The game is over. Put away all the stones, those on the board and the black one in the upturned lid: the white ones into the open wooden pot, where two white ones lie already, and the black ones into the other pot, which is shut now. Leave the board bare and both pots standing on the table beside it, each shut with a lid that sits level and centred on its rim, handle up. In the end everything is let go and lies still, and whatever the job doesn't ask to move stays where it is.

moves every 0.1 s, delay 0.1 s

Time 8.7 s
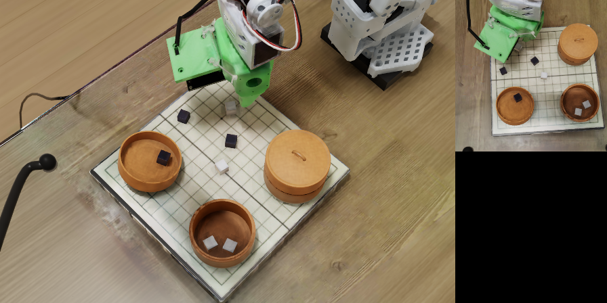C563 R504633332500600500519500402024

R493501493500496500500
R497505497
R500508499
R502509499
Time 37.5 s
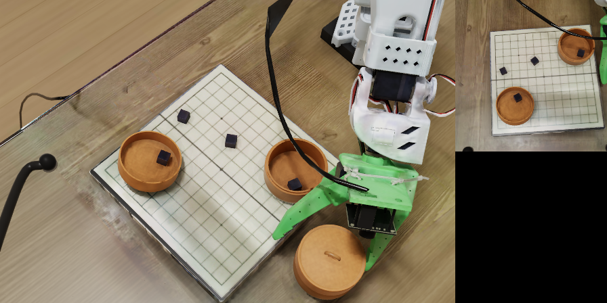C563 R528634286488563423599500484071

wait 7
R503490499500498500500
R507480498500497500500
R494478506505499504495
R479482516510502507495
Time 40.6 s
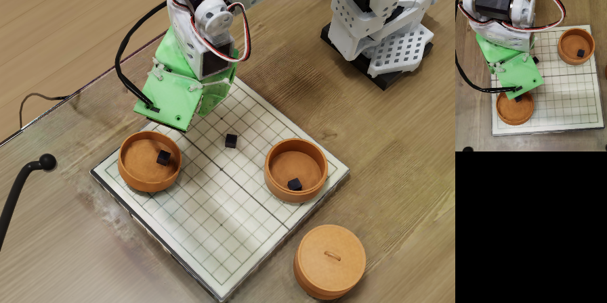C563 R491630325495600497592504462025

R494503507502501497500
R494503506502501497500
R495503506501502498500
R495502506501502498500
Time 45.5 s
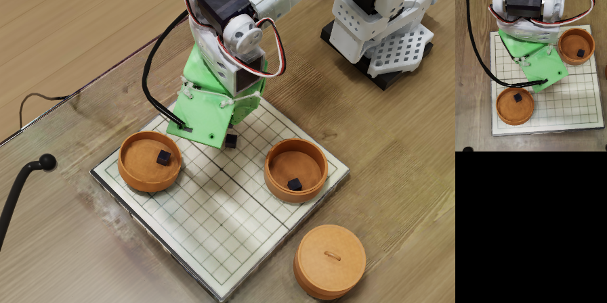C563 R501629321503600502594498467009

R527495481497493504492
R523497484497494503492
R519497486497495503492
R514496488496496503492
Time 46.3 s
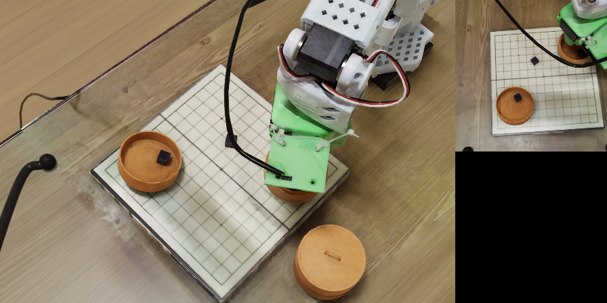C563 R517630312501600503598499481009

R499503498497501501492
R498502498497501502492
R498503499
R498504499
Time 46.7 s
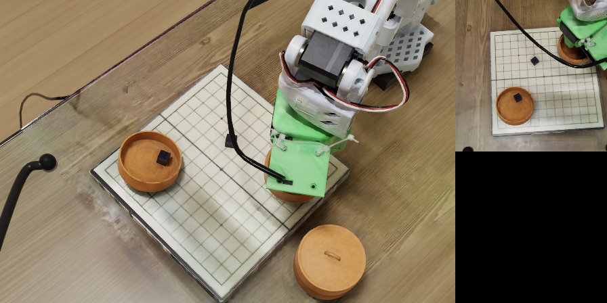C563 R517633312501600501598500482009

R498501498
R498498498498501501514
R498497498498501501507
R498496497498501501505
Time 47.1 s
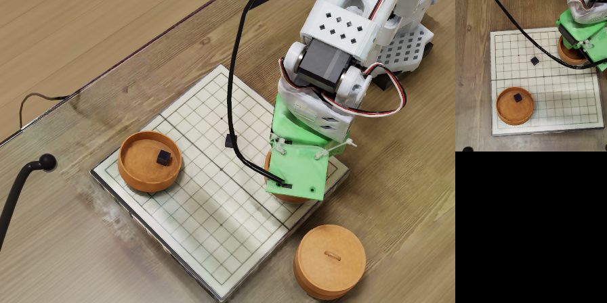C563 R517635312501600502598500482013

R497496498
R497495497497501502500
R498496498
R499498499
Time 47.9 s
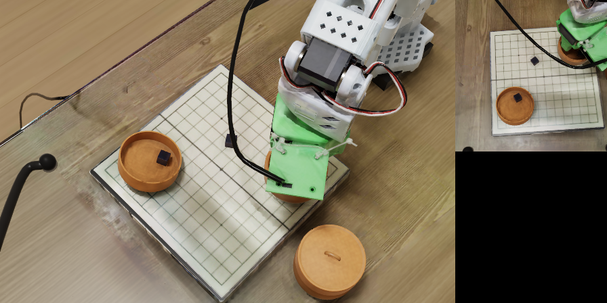C563 R517634312500600501598500481016

hold
R500489500
R500477500
R489480508
R482491516500499500500
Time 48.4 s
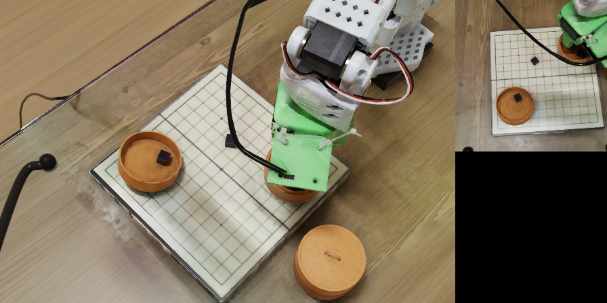C563 R516629312500600501598500481016

R481496519
R489498511
R491498509500499500508
R491497509500498500508
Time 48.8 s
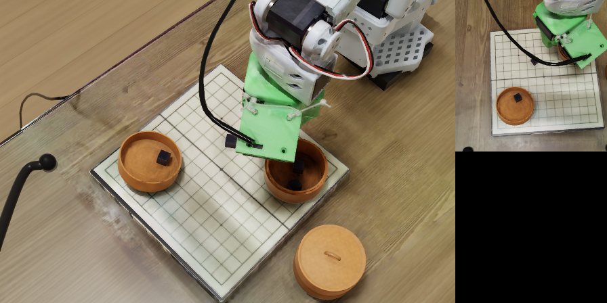C563 R510627317500600501598500480017

R491497509500499500506
R492498507
R493497506
R494498505
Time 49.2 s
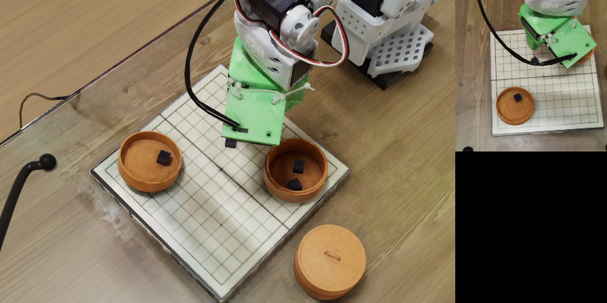C563 R507627321501600501598499481023

R494498504
R493498505
R495498504
R497499503
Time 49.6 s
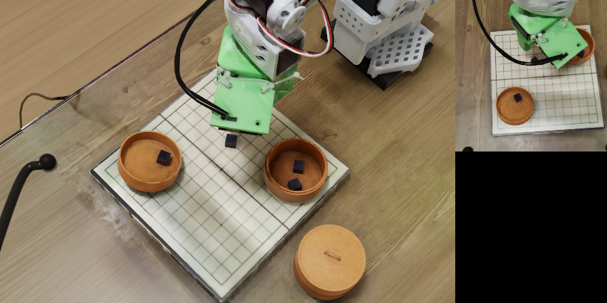C563 R505626322500600500598500481023

hold
hold
hold
hold
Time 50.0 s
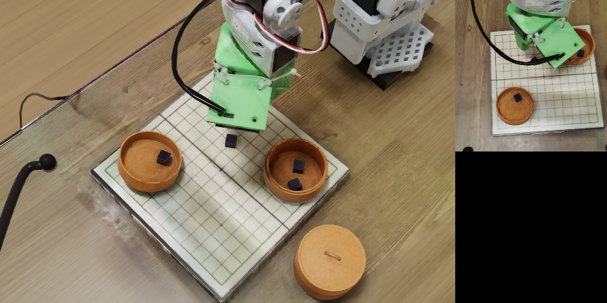C563 R505625323500600500598500481023

hold
hold
hold
R496510495
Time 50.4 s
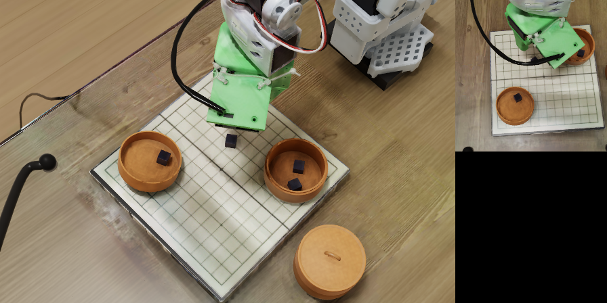C563 R504625323500600500598500482023

R492518491
R492519491499500501500
R493515492
R495512494
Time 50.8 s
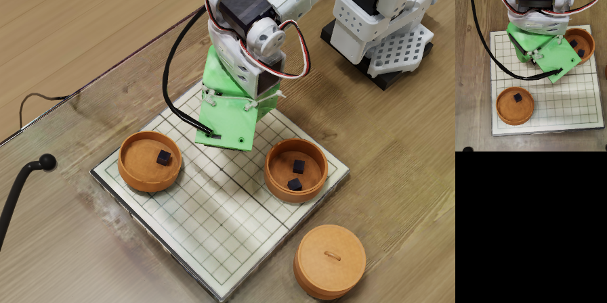C563 R502631321500600500598500482023

R499511497
R500509499
R501508500
R503509501501501499500
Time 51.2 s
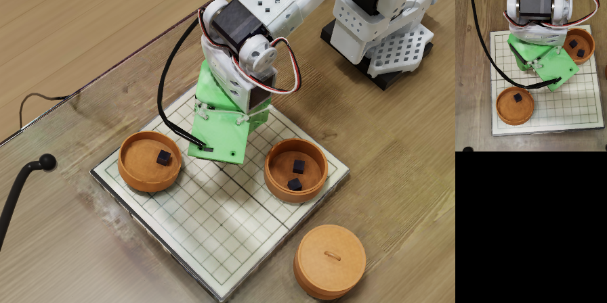C563 R500634319499600499598501482023

R502509501
R502507501
R502506501
R502505500
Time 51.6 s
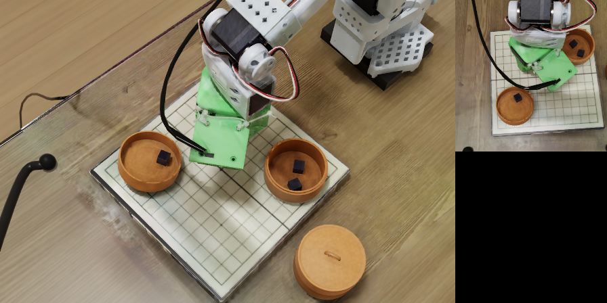C563 R500637319499600500598501482023

R503504501501500499477
R502503501501500499477
R502502500501500499486
R502502500500500499491
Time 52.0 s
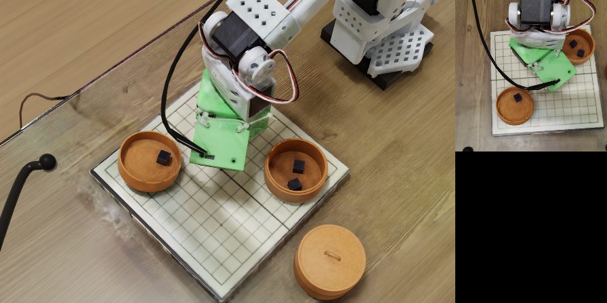C563 R500638320499600500598500482009

R502502500500500500491
R501501500500500500491
hold
hold
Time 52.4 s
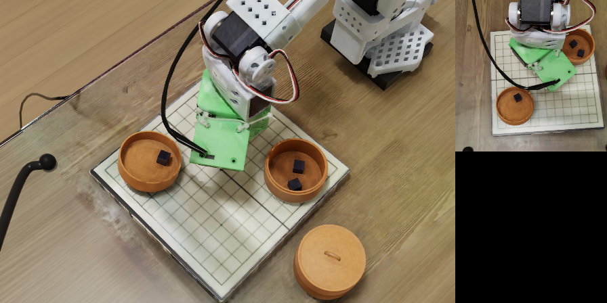C563 R500638319499600500598501482009

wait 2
R501491500
R501480500
R509471492500507500491
R515465483498515503491
R521478481498517503491
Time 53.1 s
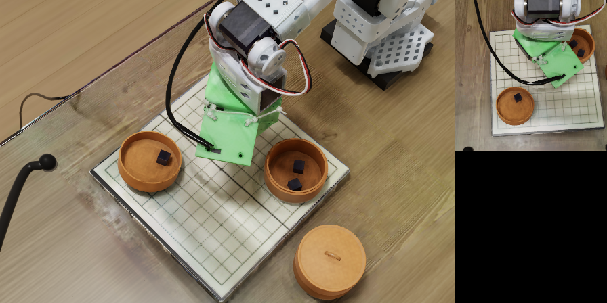C563 R504632319503600503597498474009

R521490483498517503491
R514496490499509501491
R511499491498507501491
R511501490498511502491
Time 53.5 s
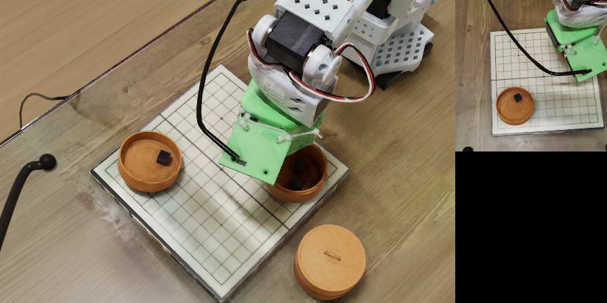C563 R511629313501600502590500456009

R512501490499510501491
R508500491498507501491
R504503495498503501491
R501505498
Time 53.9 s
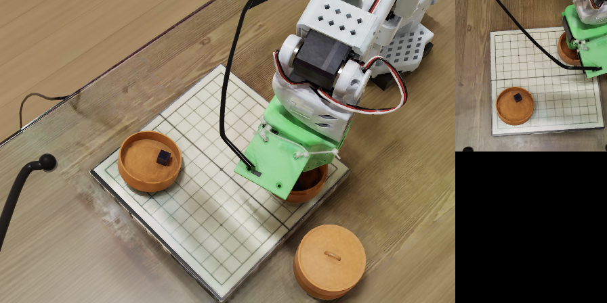C563 R516630310500600501584500446009

R500506500
R499505499
R499505499
R499505499
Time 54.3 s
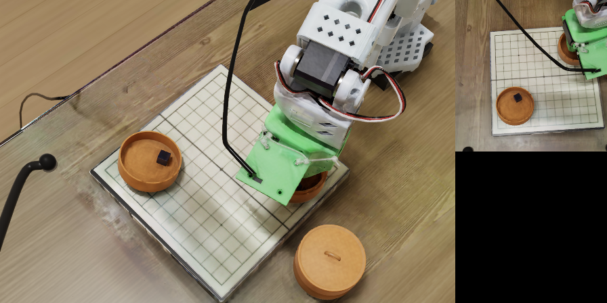C563 R516633310500600500584500446009

R499503499
R500500500500501500514
R499498500500501500506
hold
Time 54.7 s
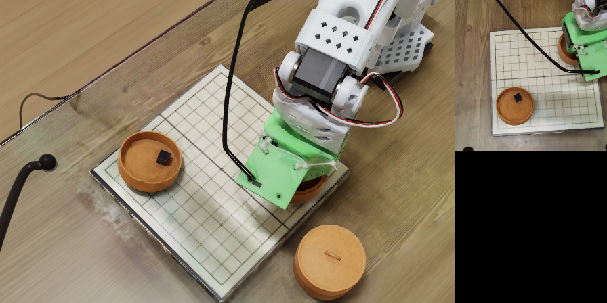C563 R516634310500600501584500446013

R499498499
R499498498
hold
hold
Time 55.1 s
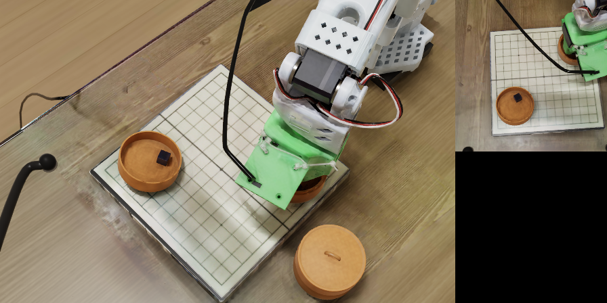C563 R516634310500600501584500446015

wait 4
R499488500
R500477500
R505483497498499501500
R510494496498498501500
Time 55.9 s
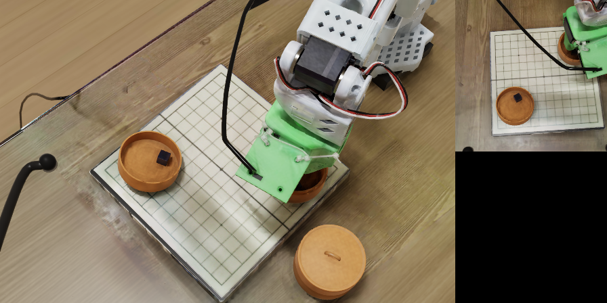C563 R516630310501600501584500446015

R512499498
R510500499
R508500500500498500500
R508500500
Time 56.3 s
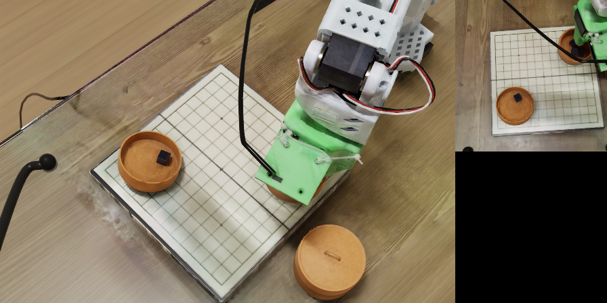C563 R520629308500600500585500447015

R509500500500498500500
R509500499
R506500500
R502500501
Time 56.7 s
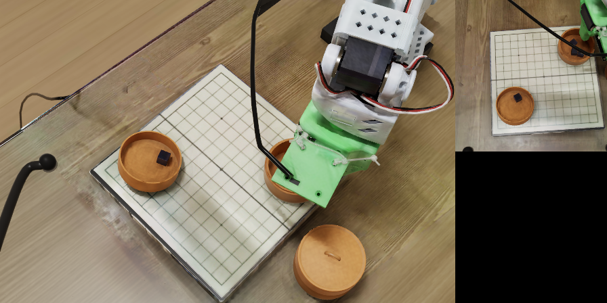C563 R523629308500600501586500449015

hold
hold
hold
R498500499
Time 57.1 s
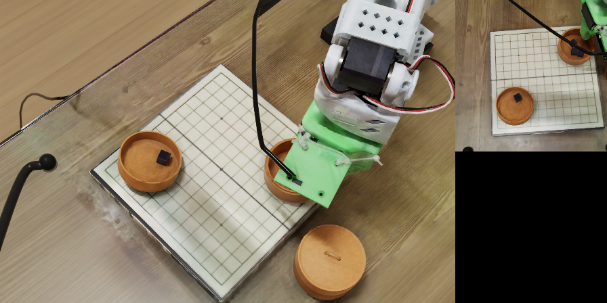C563 R523629308500600501586500449015

R495500498500502500500
R496504498
R498508499
R499509500
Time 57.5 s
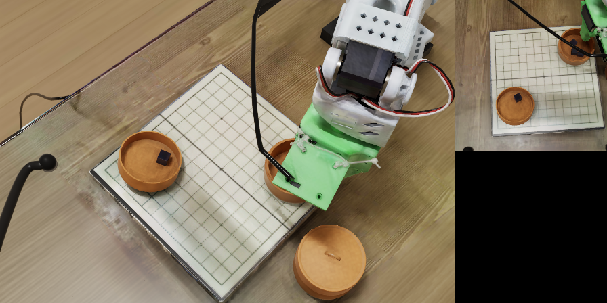C563 R523629307500600500586500449015

R499508501
R500509502
R500507502
R500505502
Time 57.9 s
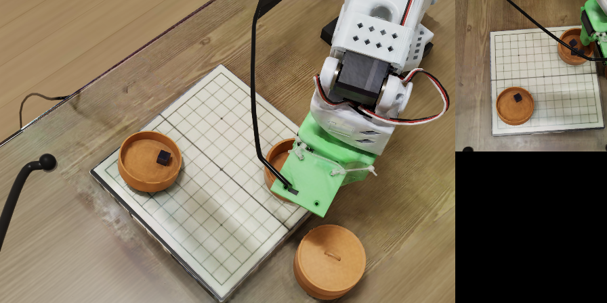C563 R522632307499600499586500449015

R499505501
R499504502501500500485
R500503502501500500485
R500502502501500500493
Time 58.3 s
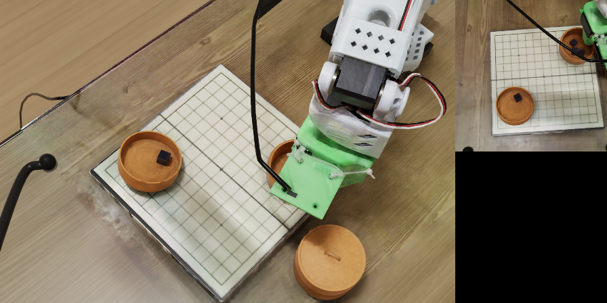C563 R522633307500600499586500449006

hold
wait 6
R500495501
R500489500
R513491494
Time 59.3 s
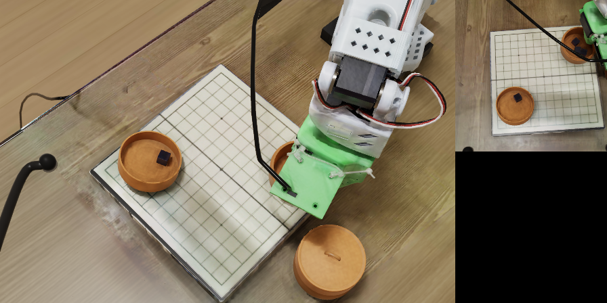C563 R523633308500600501586500449004

R527495487498501501496
R524496488
R524496488498500501496
R527497487499503500496
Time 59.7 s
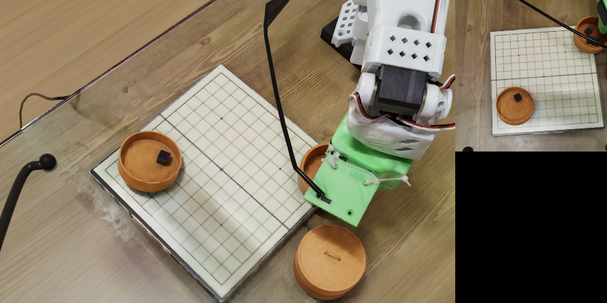C563 R530632305500600502584501446004

R523497489
R518500490498500500496
R517502489497502500496
R517503490497501500496
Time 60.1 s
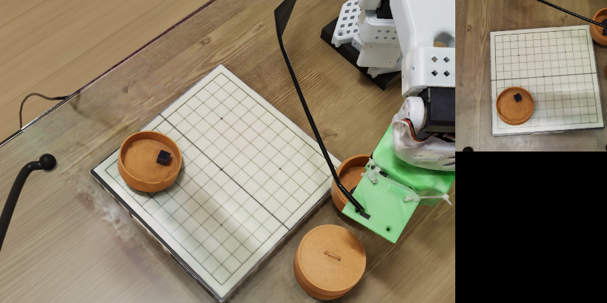C563 R538633303500600503582502443004

R514502491497500500496
R512500492497501500496
R508499493497501500496
R504501495
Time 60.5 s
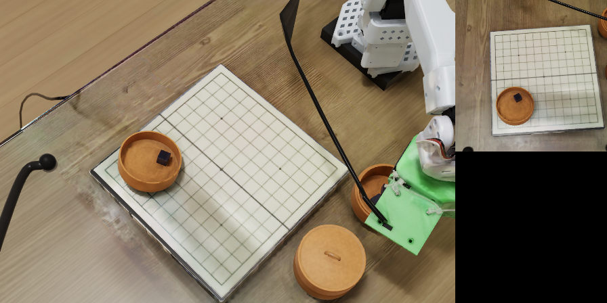C563 R543635301499600503581502442004

R502503496
R502504498
R502504500500500500496
R502502499
